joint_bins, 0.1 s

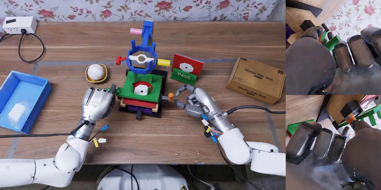R joints 0 -72 -111 -107 27 21 -46, 513 -132 129, 29 85 -44, -93 36 7, 8, tips -42 -152 230, -40 -167 230, -19 -143 134, -1 -140 129, 18 -149 122. L joints -4 51 121 -108 13 55 63, 555 101 109, 73 -17 -66, 67 -3 74, 14, tips -55 153 223, -54 174 223, -29 149 127, -8 150 123, 8 157 114. Camera 149 -4 863, 46 -1 -89, -4 -100 -1

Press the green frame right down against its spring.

128 128 128 128 128 128 128 24 128 128 128 128 128 128 128 128 128 128 128 128 128 128 128 141 126 116 136 137 126 128 43 128 128 128 128 128 128 128 128 128 128 128 128 128 128 128
